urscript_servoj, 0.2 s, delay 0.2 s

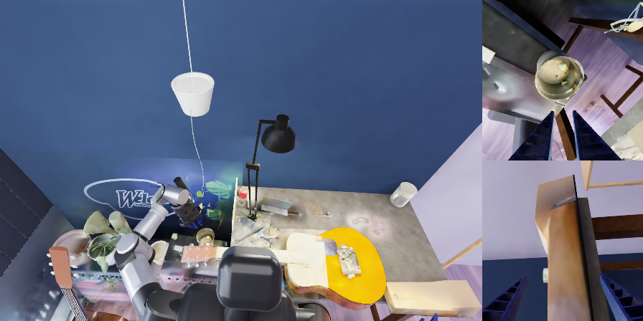R joints 40 -57 6 -65 -82 -57 10, 109 -770 32, 67 -74 -1, 0 1 -100, 87. L joints -63 54 -38 -70 85 90 30, 458 218 21, 2 -27 -96, 58 -78 23, 24. Camera -128 0 1157, 68 2 -73, 5 -100 3
servoj([0.6935, -0.9947, 0.1081, -1.1429, -1.4278, -1.0002, 0.1777]) # right
rq_move(41) # right
servoj([-1.0973, 0.9425, -0.6601, -1.2140, 1.4827, 1.5714, 0.5196]) # left
rq_move(196) # left

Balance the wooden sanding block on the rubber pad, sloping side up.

servoj([0.5940, -1.0041, 0.1272, -1.0381, -1.4157, -0.9649, 0.2107]) # right
rq_move(44) # right
rq_move(198) # left
